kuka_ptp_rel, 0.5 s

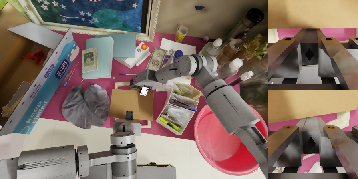R joints 163 -93 -144 -3 87 59 -162, 594 -29 31, 8 45 -89, 11 88 45, 0. L joints 24 106 4 -45 -61 66 -83, 437 -19 24, 20 -2 -98, -7 -100 0, 0. Camera 371 -45 775, 27 1 -96, 1 -100 -1

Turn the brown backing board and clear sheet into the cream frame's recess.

R: PTP_REL {A1 -0.49, A2 1.06, A3 1.35, A4 -3.00, A5 -2.27, A6 0.42, A7 1.93}
L: PTP_REL {A1 -1.05, A2 0.51, A3 2.06, A4 1.11, A5 -2.57, A6 -1.10, A7 0.18}
